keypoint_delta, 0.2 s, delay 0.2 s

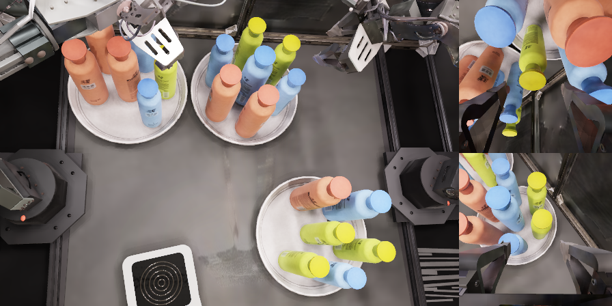R 297 588 377, -48 83 29, 52 0 85, 65. L -31 624 361, 24 94 22, -68 0 74, 64. Camera 846, 17 96 24, 99 -17 0

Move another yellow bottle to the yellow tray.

R500500500498500496502500504 L505508502499498505504498497
